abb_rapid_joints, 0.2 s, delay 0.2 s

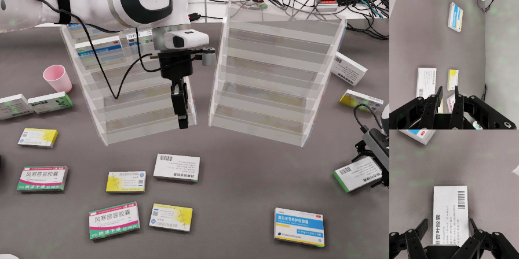R joints -35 5 43 -167 42 163 -144, 286 -468 17, -10 25 -96, 93 36 0, 83. L joints -20 35 -27 -87 -16 94 47, 347 50 221, -64 -9 -76, -77 1 64, 28. Camera -23 2 799, 52 3 -86, 0 -100 -4
T_ROB_R: MoveAbsJ [-35.5,5.0,42.8,-167.3,42.3,163.2,-144.2], vmax, fine, tool0;
T_ROB_R: g_MoveTo 83.0;
T_ROB_L: MoveAbsJ [-19.6,34.8,-26.7,-87.2,-16.3,93.6,47.5], vmax, fine, tool0;
T_ROB_L: g_MoveTo 28.5;

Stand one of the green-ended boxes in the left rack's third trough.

T_ROB_R: MoveAbsJ [-35.2,5.3,42.4,-166.7,39.1,163.0,-142.1], vmax, fine, tool0;
T_ROB_R: g_MoveTo 83.3;
T_ROB_L: MoveAbsJ [-19.6,34.7,-26.7,-87.3,-16.2,93.6,47.4], vmax, fine, tool0;
T_ROB_L: g_MoveTo 28.1;
